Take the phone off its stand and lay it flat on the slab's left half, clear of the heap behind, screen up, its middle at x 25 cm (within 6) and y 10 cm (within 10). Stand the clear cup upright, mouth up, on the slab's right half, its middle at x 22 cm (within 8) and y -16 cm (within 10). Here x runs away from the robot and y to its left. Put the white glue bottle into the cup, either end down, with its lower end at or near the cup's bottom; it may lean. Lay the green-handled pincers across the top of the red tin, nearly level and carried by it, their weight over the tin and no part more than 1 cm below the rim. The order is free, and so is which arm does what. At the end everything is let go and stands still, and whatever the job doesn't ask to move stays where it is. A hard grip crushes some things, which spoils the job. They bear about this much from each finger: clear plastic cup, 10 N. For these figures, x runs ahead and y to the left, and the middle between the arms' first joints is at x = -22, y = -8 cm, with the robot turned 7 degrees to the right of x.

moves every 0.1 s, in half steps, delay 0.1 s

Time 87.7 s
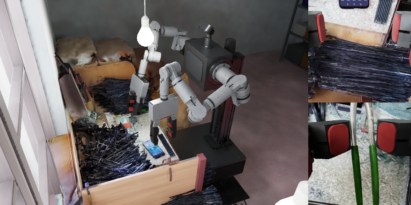C535 R458795637476595481459508591011e499664720 L511782558501600498588500547106e554712530

R464500513496542499497
R464502513497542497497
R465502515497542497497
R464500513497542497497
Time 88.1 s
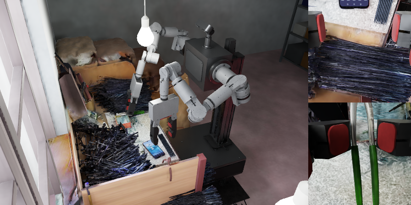C535 R450794639472595486490512599011e501665716 L511782558501600498588500547106e554712530

R464500513497542497497e495528485
R467502513496540499497e494530486
R467502513496536499497
R474502511499530499497
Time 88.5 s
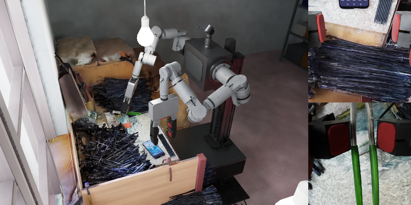C535 R443795643471595492520514597011e501671712 L511782558501600498588500547106e554712530

R479502511499524499497
R488502505499518499497
R490502505499514499497
R495502503500506500497
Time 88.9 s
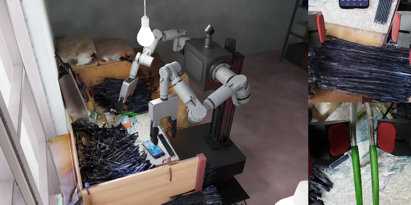C535 R438795644470595496536515592011e502675709 L511782558501600498588500547106e554712530

hold
hold
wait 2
R496514504500504500497
R492528509500508500497
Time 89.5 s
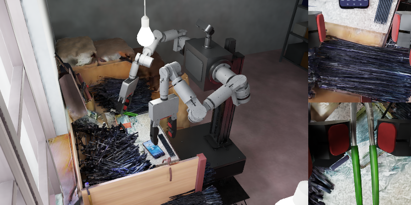C535 R438795644470595496538515591011e503676708 L511782558501600498588500547106e554712530

R492536509500508500497
R492536506500508500497
R495530503
R500524500e488518505
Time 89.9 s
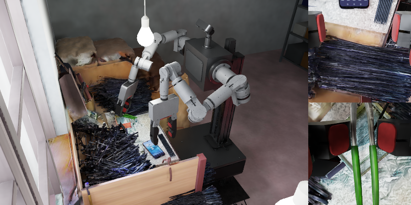C535 R437803646470595498543515589011e502680707 L511782558501600498588500547106e554712530

R500518500e485514508
R499516501
R500508500500500500527
R500500500500500500527
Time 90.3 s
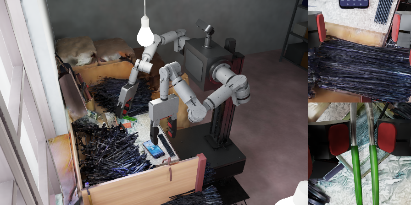C535 R437806646470595498543515589012e500683707 L511782558501600498588500547106e554712530

R500494500500500500538
R500492500500500500515
R500488500500500500525
R500484500500500500518
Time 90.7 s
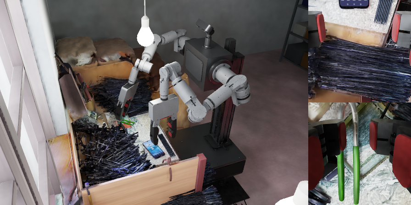C535 R437805646470595498543515589060e500682708 L511782558501600498588500547106e554712530

R500472500500500500524
R500464500500500500522
R500458500500500500521
R501458499500500500514
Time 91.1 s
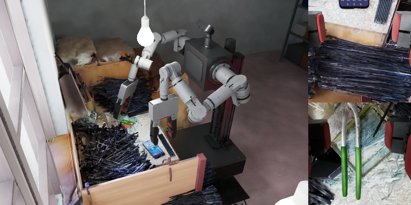C535 R436798646469595498543515589098e501680708 L511782558501600498588500547106e554712530

R500476500
R500492500
hold
hold
